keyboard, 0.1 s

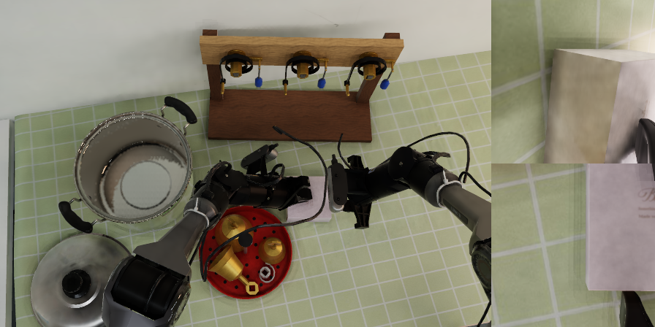R 188 959 264, -42 91 -1, -2 1 100, 24. L 120 937 270, 77 63 12, 62 -78 10, 3. Camera 987, 0 94 34, 100 0 0

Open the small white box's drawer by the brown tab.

R> x5 L> x1
